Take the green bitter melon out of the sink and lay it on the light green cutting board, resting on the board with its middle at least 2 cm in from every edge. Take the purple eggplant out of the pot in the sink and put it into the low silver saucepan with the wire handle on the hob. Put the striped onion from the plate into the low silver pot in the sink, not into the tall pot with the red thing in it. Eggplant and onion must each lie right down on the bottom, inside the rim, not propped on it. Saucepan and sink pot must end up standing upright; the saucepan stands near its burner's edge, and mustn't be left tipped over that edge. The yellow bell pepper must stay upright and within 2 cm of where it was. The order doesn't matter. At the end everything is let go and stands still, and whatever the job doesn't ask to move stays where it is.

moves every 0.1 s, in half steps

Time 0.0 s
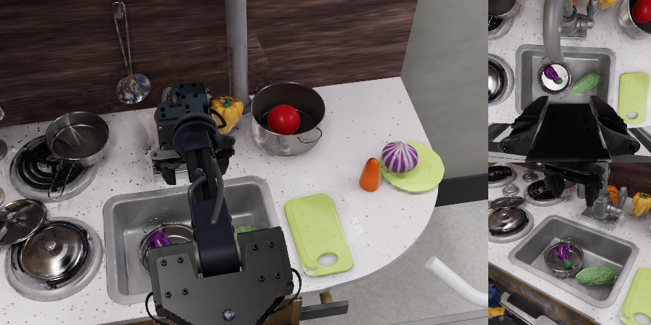C551 R487678388497598520402502478049

R491520495500494500491
R481534494504490501491
R475552489503482503495
R471556488503474503500
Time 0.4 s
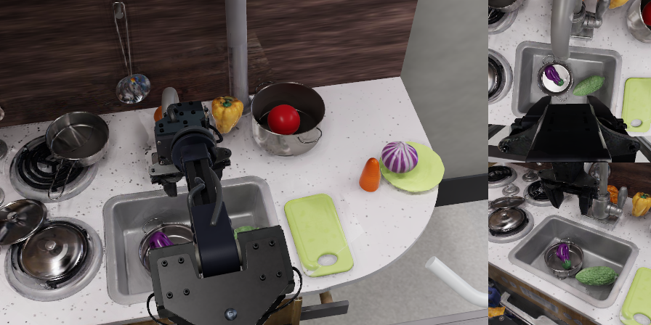C551 R485685387496597523405503470041

R467560490500470503500
R464562493500468503500
R462562498500468503500
R460562503500466503500
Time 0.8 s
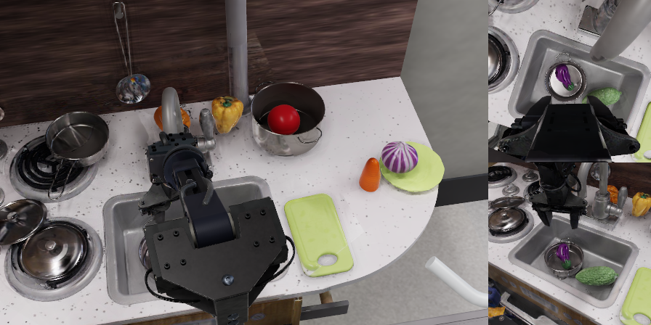C551 R479697387490597522414502449041

R467564511500466503500
R473564516500470503500
R485542511499484502500
R488534514499486502500
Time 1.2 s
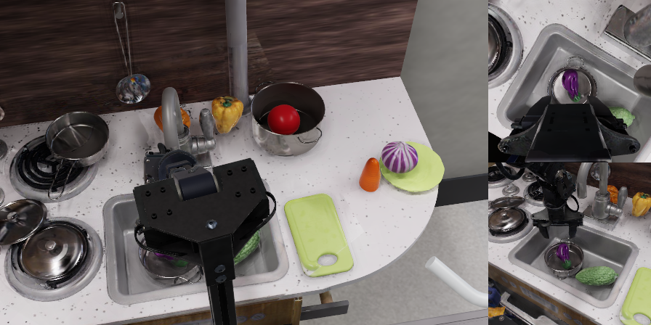C551 R475707388485597518425501434041

R486532522503484503500
R489534522502486501500
R491522519502492501500
R491516519503496503500
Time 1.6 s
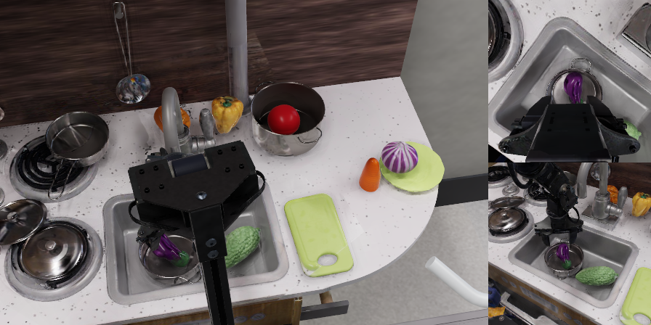C551 R475713389484598515432500427041

R491516516505496504500
R492514515
R494512513503498503500
R492512515
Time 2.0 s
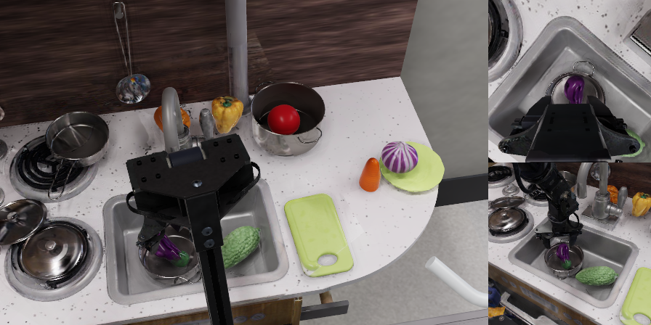C551 R474717390482597514435499424041

R494512516504498501500
R494512516
R495506512
R495500512
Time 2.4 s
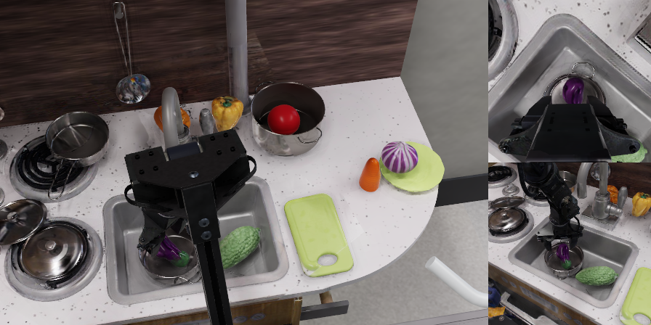C551 R473719391482597514436499423041

R494496513
R495496512
R495496512
R495498509
R496498507
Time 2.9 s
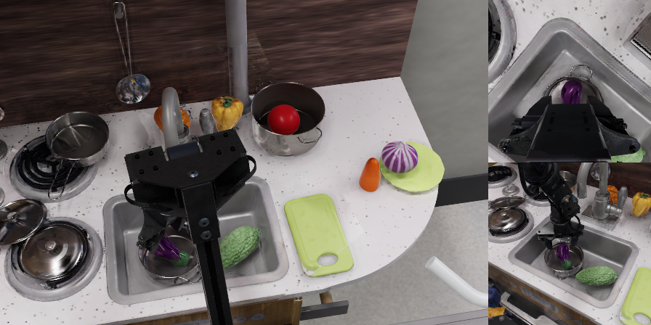C551 R473719392481597515435500424041

R498498506
hold
hold
hold
R501506498
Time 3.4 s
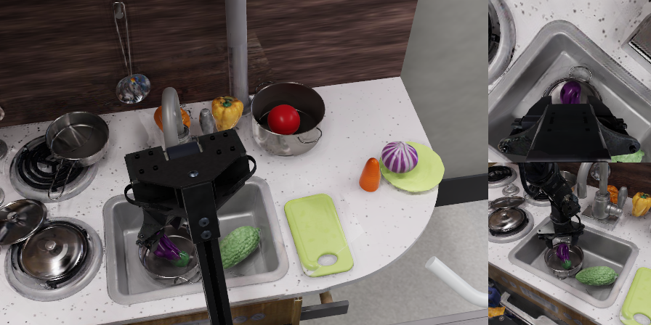C551 R473719392481597516435500424041

R501512498
R501514498
R504514498
R501514498
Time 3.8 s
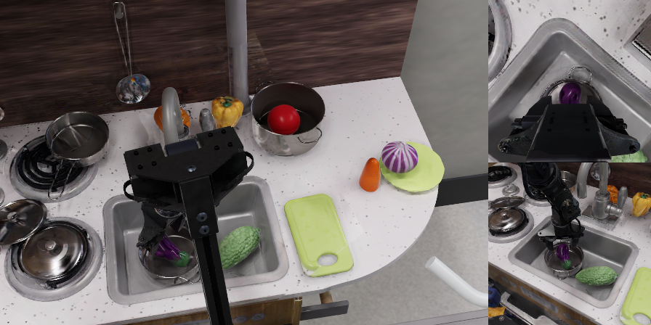C551 R473721393481597516435500424041

R501512498
R501514496
R501514498
R503514497
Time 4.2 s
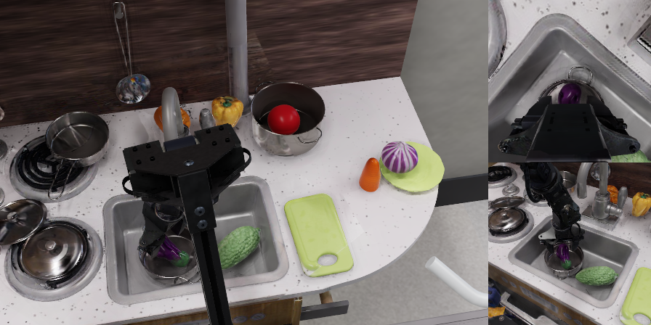C551 R473724393481597516435500424041

R501514496
R501514498
R501514498
R501516496
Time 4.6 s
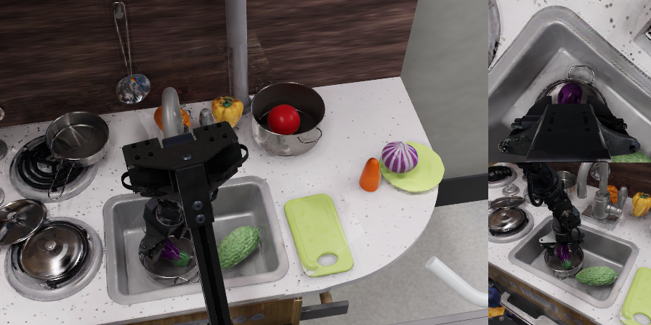C551 R473726393481597516435500424041

R500516497
R501512498
R501512498
R500514500
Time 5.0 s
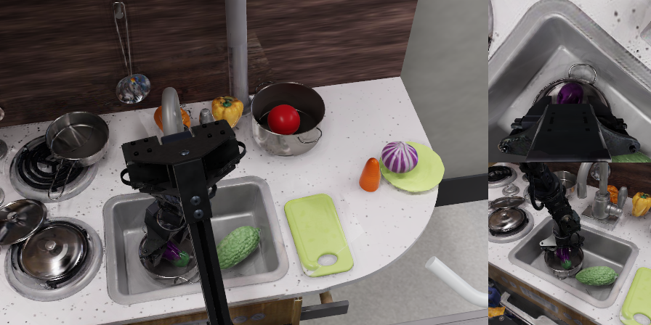C551 R473728392481597516435500424041

R500512500
R501506498498498499460
R500500500500498500460
R499500502500498500470
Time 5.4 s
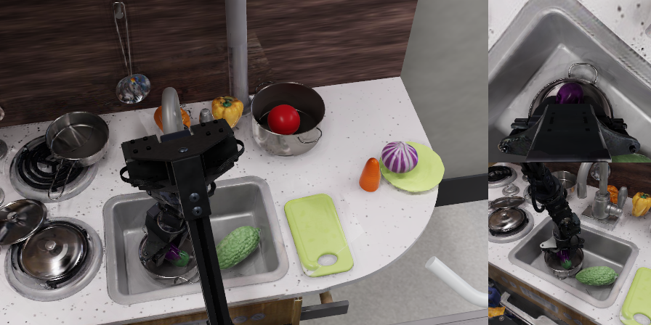C551 R473730392481597516435500424030

R498500499500498500471
R501500498500500500471
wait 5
R499478502
R500460500
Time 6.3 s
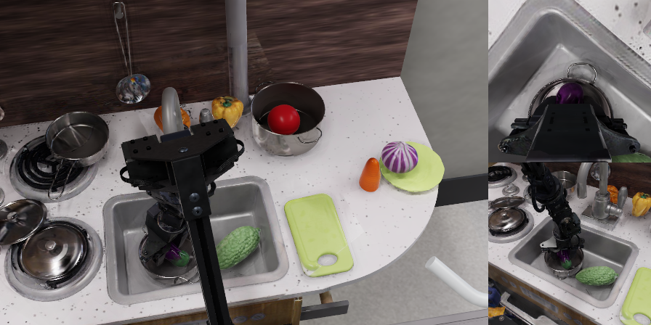C551 R473729392481597516434500425029

R498444499
R497434500
R480434501503506500490
R463436500503512500490
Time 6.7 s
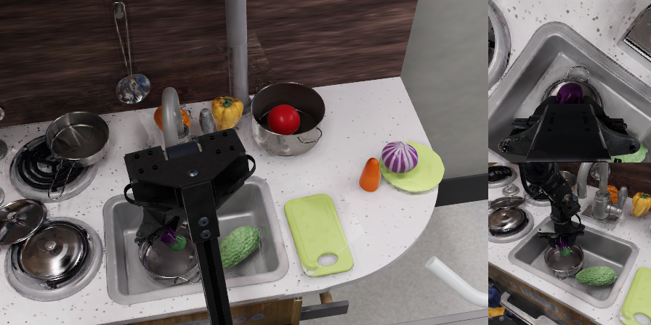C551 R472718392482597516430499429029

R452438503503512500490
R445440508503512500490
R449444519503516500490
R449448528503518500490
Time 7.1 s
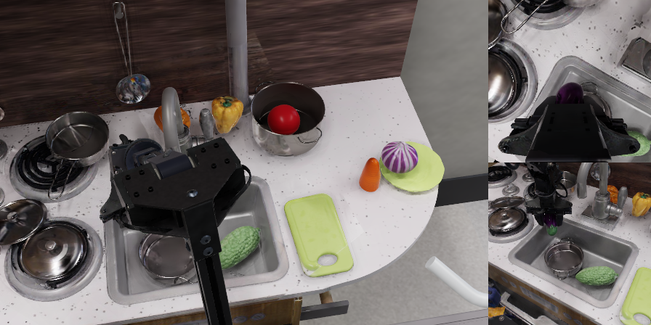C551 R462707395484597518421499439029

R453450541503520500490
R456456547501520498490
R462464549501522498490
R464472551500522497490
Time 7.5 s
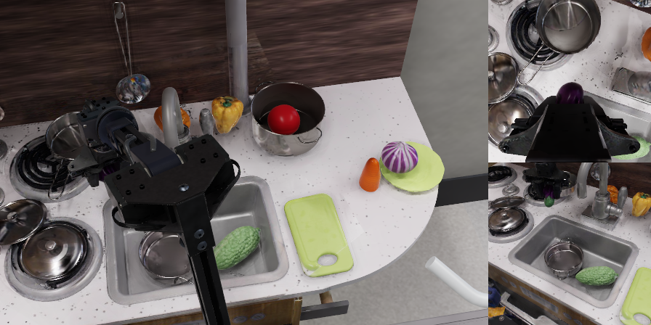C551 R454697405486597522412499453029

R465474555500522497490
R467474556501522498490
R467478559500522497490
R467482559500522497490
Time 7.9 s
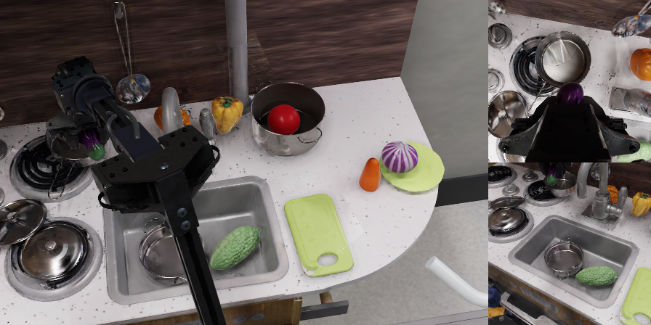C551 R448692415490597524406498466029

R466494560500520497490
R466504560500520497490
R470526556500518497490
R475544547500516497490
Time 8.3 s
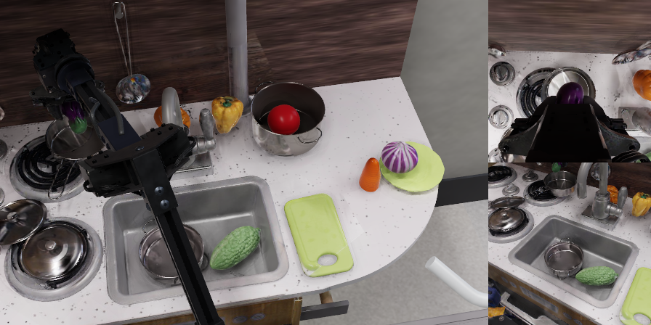C551 R441691427492596525402498479029

R487538524498510496490
R496538507
R500538500
R500534500
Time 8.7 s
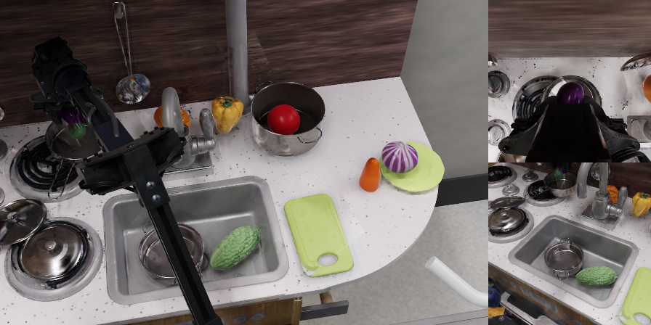C551 R439698431494597525401498484029

R500532500
R501532498
R503528497
R503522497
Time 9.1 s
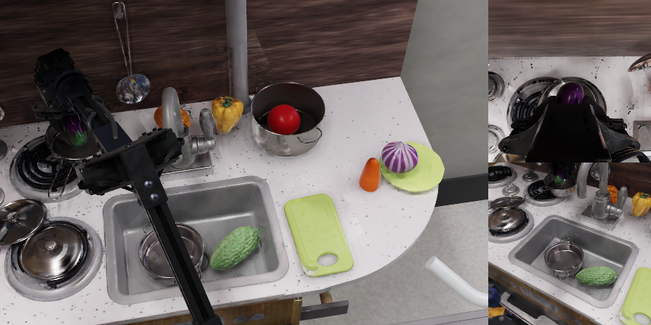C551 R439703431494597525401498484029

R503516497
R503520497
R501520498
R503520497
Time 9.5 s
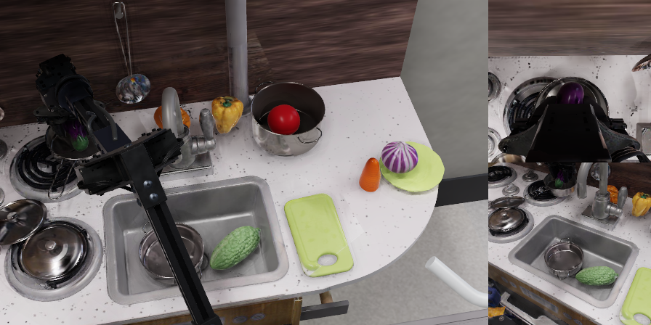C551 R439706431494597525401498484029

R503516497500500497514
R501508498500500497508
R503506500500500497506
R501504498
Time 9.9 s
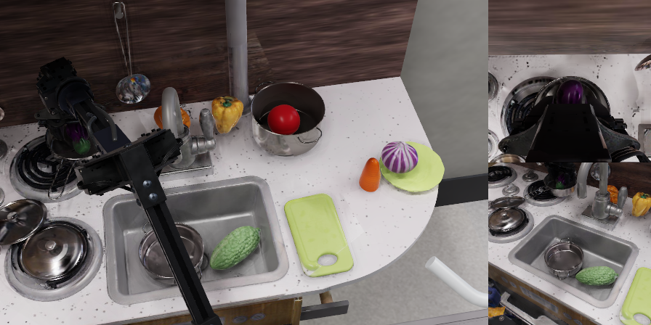C551 R439707431494597525401498484037

R501504498
R501504498
hold
hold
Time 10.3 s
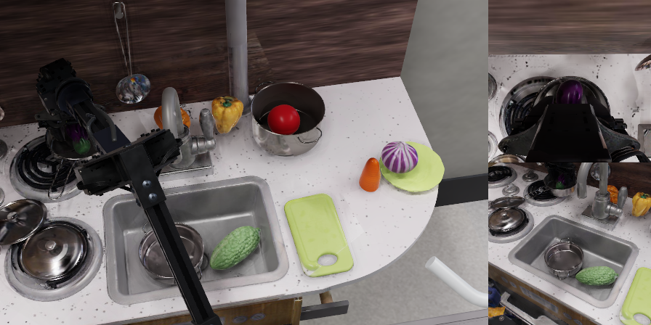C551 R439707431495597525401499484037

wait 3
R501480498
R502462494
R501446493502500501512
R501436493502500501512
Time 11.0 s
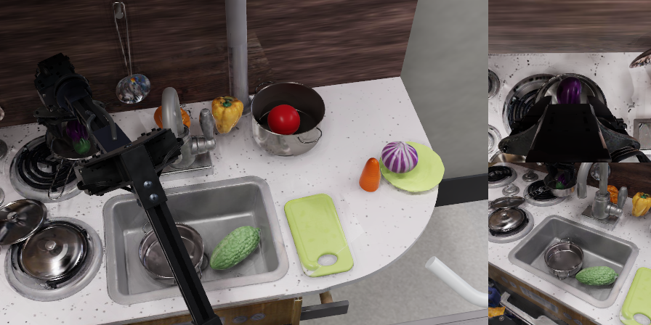C551 R439703430496597524401499484044

R510436482502506501508
R518444468499510502500
R532460454499514502500
R540478445500516500500
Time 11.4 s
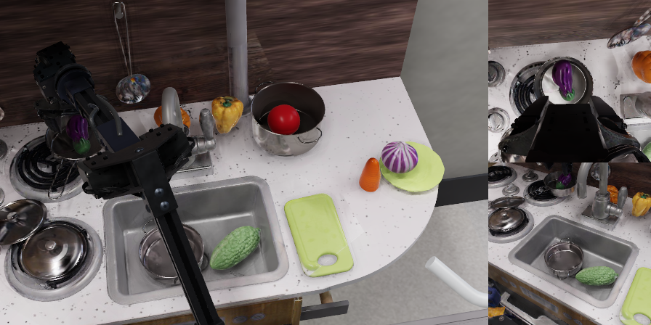C551 R444695422498597523400499492048

R543490442500518500500
R543492445499520502500
R540494445500522503500
R542494446502522501500
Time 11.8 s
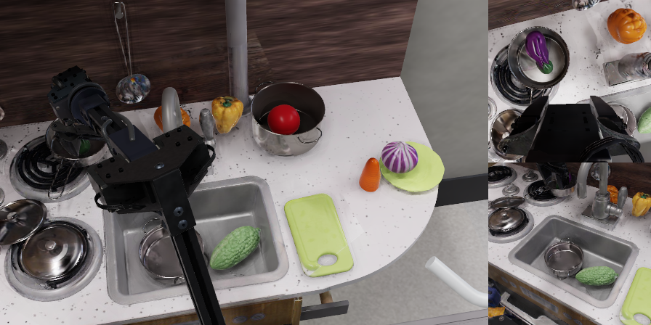C551 R452696411501598521400499508048

R545500446500524500500
R545500449500524503500
R546500447500524503500
R548500449499526502500
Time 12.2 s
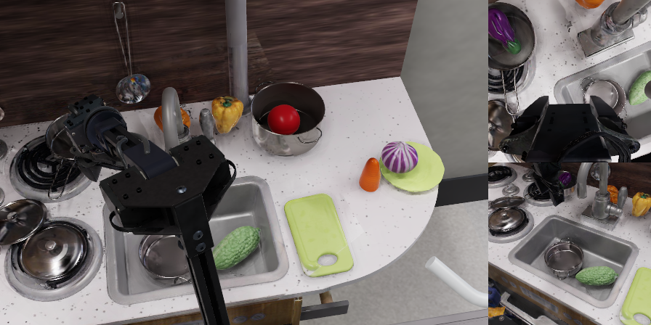C551 R458697401504598519403499523048

R549504450499526502500
R552506455502526501500
R557510459502526501500
R557510462499526502500
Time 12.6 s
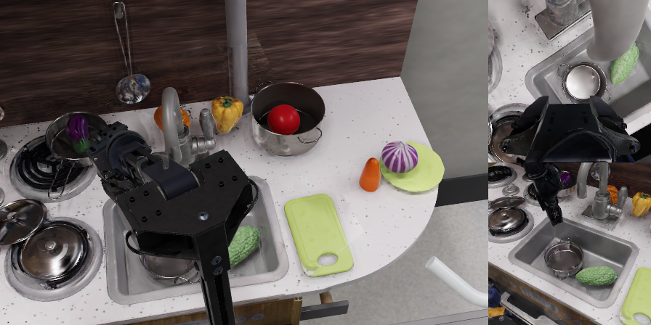C551 R467700391507598517408500540048

R563516470499526502500
R565520480499526502500
R569524488499526502500
R568526495499526502500
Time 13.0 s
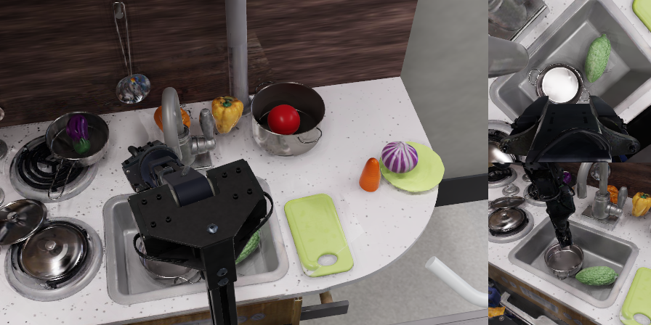C551 R481704387510599514417500556048

R565530504499526502500
R564534508499526502500
R540522506499516502500
R534524506497512500500
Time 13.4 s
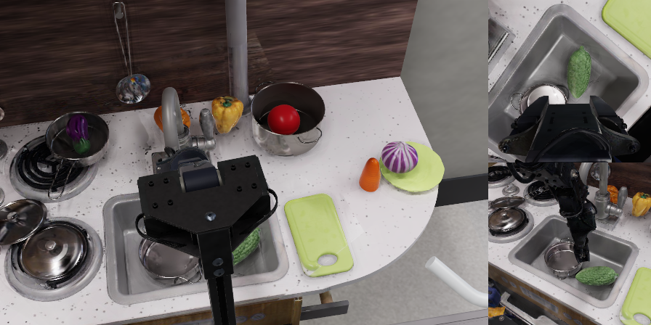C551 R490709389511598514425499567048

R531524514500512500500
R534526513497512500500
R525516511499508502500
R518516507
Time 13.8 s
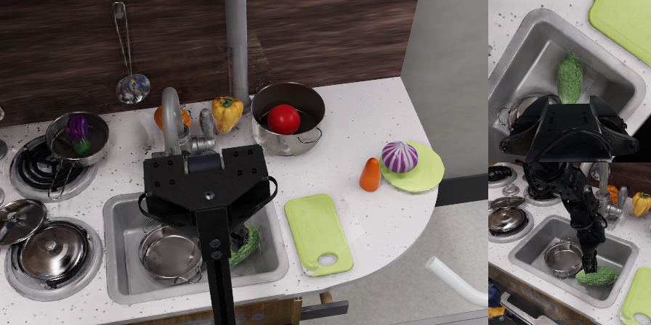C551 R495714389512599510430501571048

R513516509500504500500
R512516508
R509514508
R511512509503502500500
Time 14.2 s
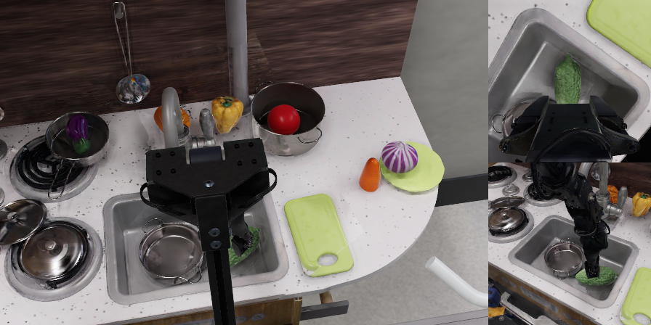C551 R496717389512599509430502572048

R511512509
R509512511502504501500
R506508508
R505500507
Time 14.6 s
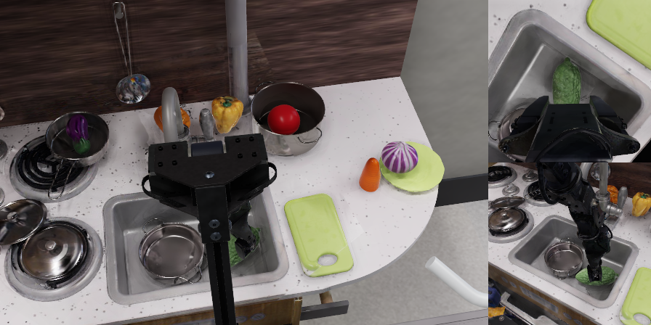C551 R497719390512599509431502572048

R503498505
R502498507
R503498505
R502496507
R503498505
hold
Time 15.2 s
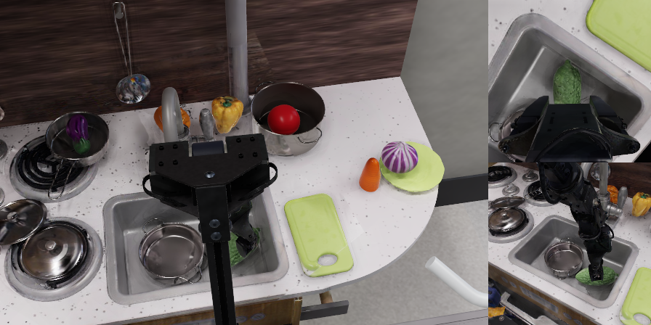C551 R498719390512599510431501573048

hold
hold
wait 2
R500512503
R505524507
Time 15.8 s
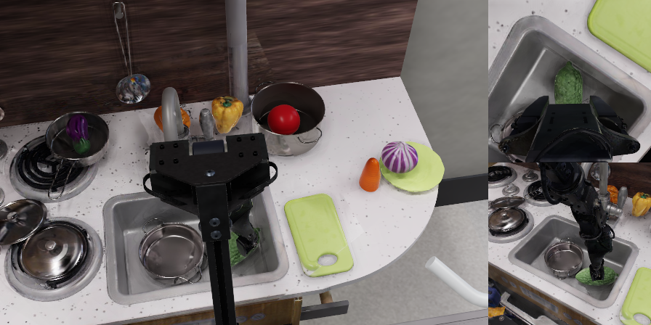C551 R498720391511599511431500573048

R506532505
R507530501
R506522500
R504516501
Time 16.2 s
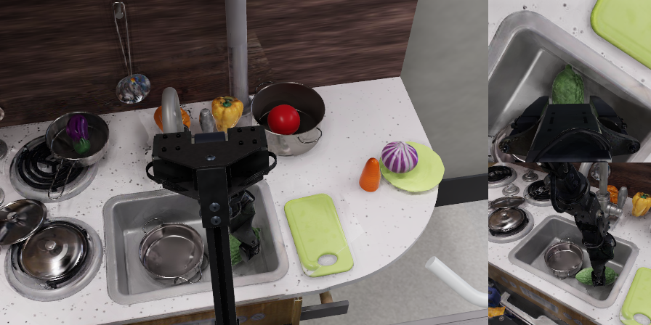C551 R499725392511599510432500573048

R502516501
R503516500
R503516500
R502516501
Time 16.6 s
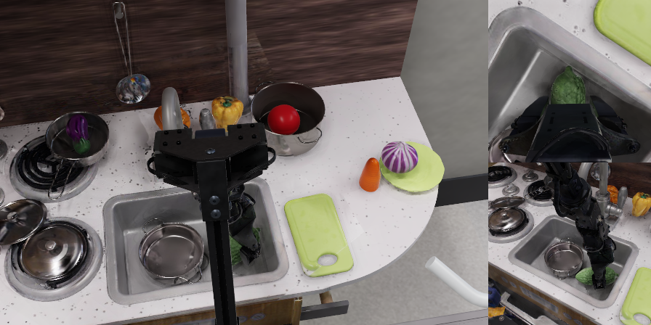C551 R499728392511599510432500573048

R503512500
R502506501500498497460
R502502501501500498460
R500502500500500500460
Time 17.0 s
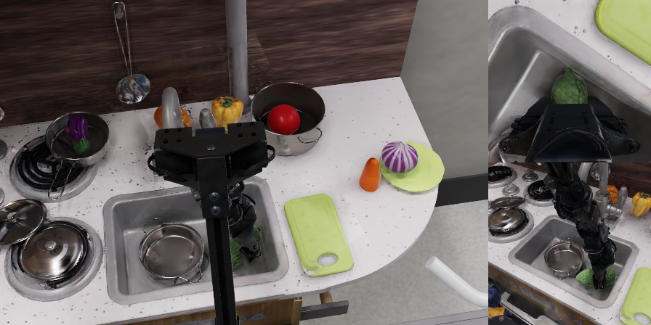C551 R499729393512599510432501573043

R500502500500500500460
R500502500500500500460
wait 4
R498482496
R497462495
R492446493
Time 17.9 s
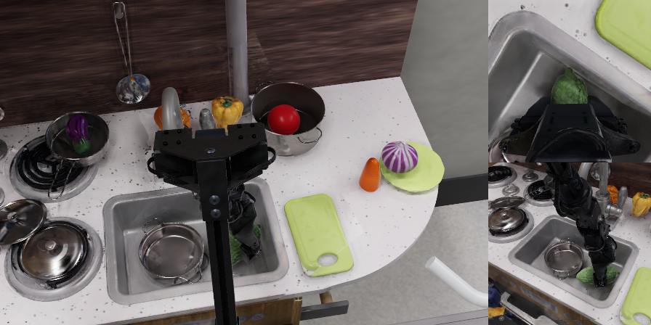C551 R500726393512599511431501572043

R491436492500498500490
R498434493500482500490
R507430492502470501490
R519438493502466501490
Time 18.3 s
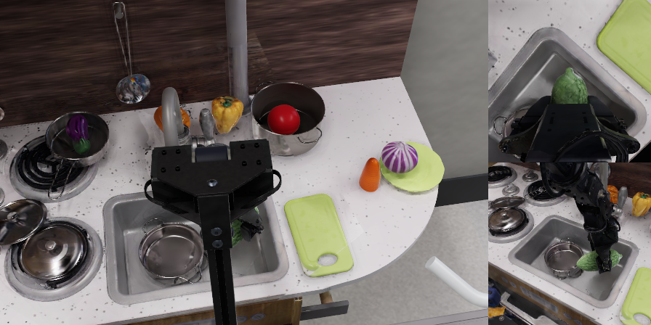C551 R500713393511598514420500560043

R531448492500466500490
R536456492499468502490
R538460490499468502490
R538462493500468500490
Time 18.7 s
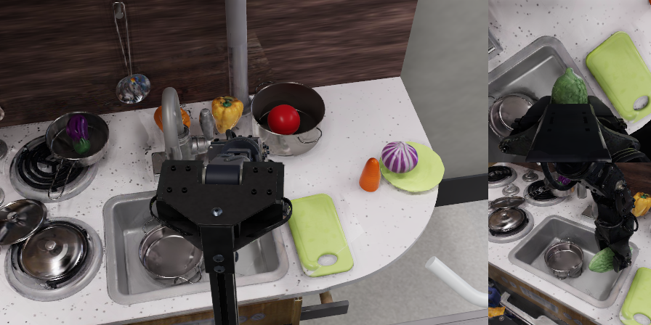C551 R506707392508599515408501539043

R536464495502468501490
R536468495500468503490
R539468494500466503490
R544472498502466501490
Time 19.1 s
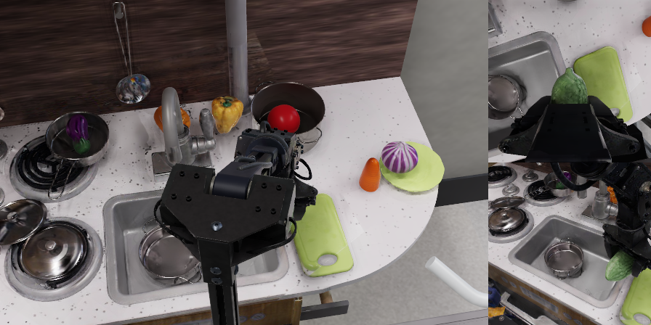C551 R513702390503599515401501513043

R547476498502468501490
R551488497500468503490
R554498499500468503490
R544516498499474502490
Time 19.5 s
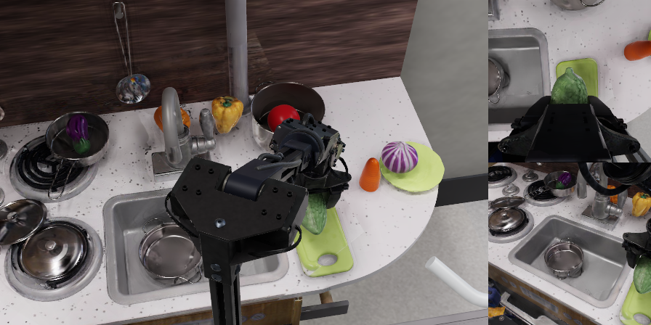C551 R525699391500599517401502485043

R530532497497482503490
R517532496499486504490
R508518499500492503490
R503514500
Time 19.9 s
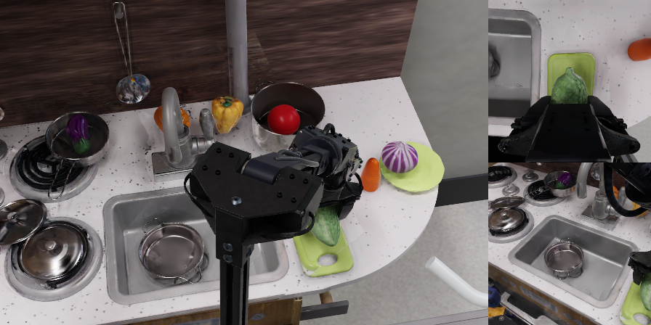C551 R528704390497599515403500477043

R499514502
R497516500
R497516497
R494512498
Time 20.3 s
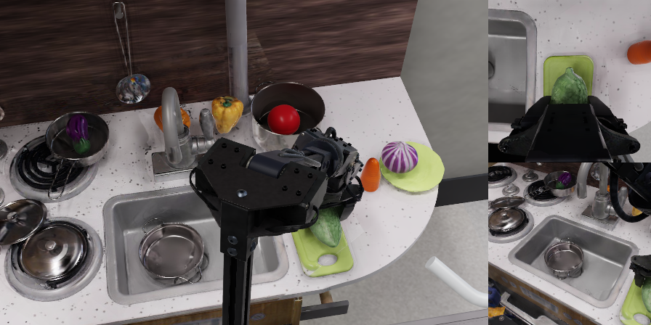C551 R529707391497599516403501476043

R494512498
R496514499
R496514499
R495508496499500502514
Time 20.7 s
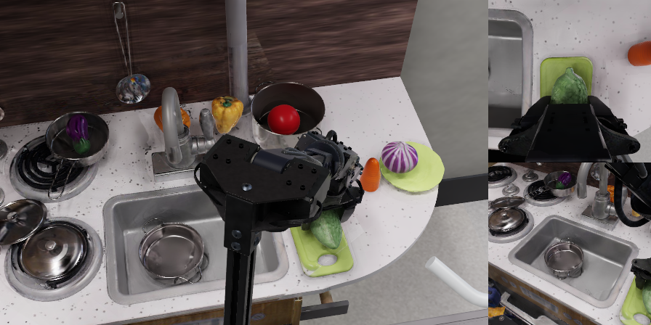C551 R529709392498599517403502476043

R494502498499500502505
R494500498
R494500498
R495500496
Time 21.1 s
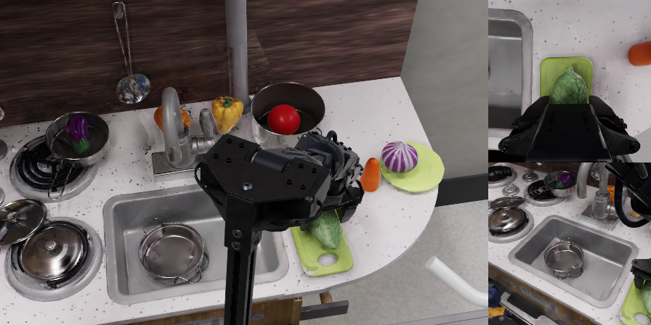C551 R529709392498599517403502476046

R495500496
R497500497
R496500499
R496500499
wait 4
R500480497
R502462494
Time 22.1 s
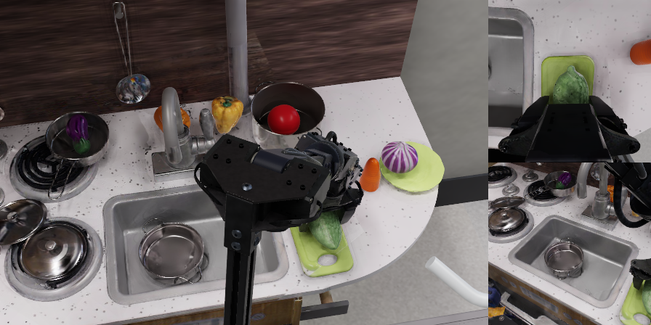C551 R529709391497599516403500476046

R504450493
R505444494
R519440506501488496500
R531440514500476494500
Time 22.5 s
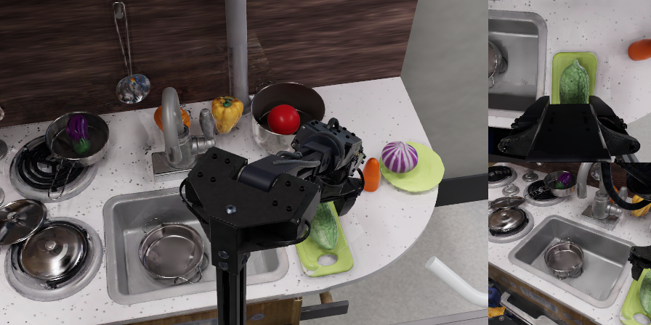C551 R528700389493599514404497472046

R543446530501468493500
R551454536498466493500
R552470540497466492500
R550484541494464492500
